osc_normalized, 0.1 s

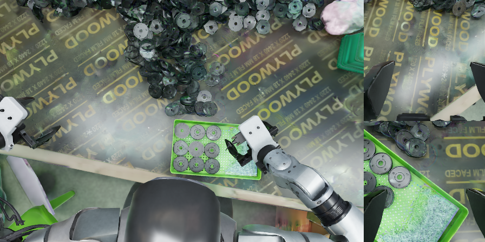R 216 -139 113, 47 39 -79, 64 -77 0, 81. L 197 319 199, 55 -45 -70, -64 -77 0, 81. Camera 147 18 878, 10 0 -99, 11 -99 2

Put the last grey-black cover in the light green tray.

done
